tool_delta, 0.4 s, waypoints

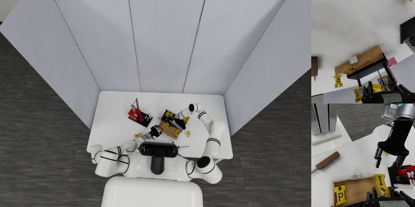R 101 1301 537, -48 88 2, -74 -41 53, 36. L 28 1328 501, 60 53 60, -56 -26 78, 44. Camera 1458, 0 88 48, 100 0 0

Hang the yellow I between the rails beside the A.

R476469472491483412488 L568532461490550510501
